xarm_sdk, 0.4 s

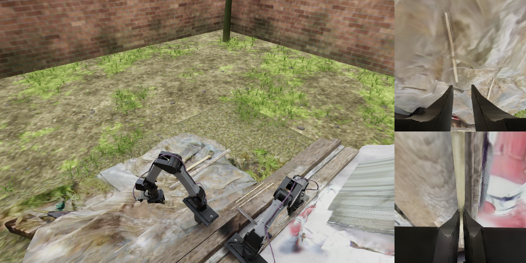R 421 -191 44, -10 -22 -97, -10 -97 23, 3. L -124 426 29, 12 1 -99, 58 81 8, 23. Camera -523 -376 1310, 52 59 -62, 75 -66 0
right.set_servo_cartesian([420.8, -191.0, 43.7, 166.6, 4.5, -7.2])
right.set_gripper_position(34)
left.set_servo_cartesian([-124.0, 426.3, 28.8, 175.4, 5.1, 143.7])
left.set_gripper_position(226)

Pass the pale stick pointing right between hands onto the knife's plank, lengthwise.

right.set_servo_cartesian([419.7, -191.8, 41.7, 166.6, 5.0, -5.8])
right.set_gripper_position(0)
left.set_servo_cartesian([-122.0, 414.1, 16.8, 176.9, 6.6, 143.2])
left.set_gripper_position(237)
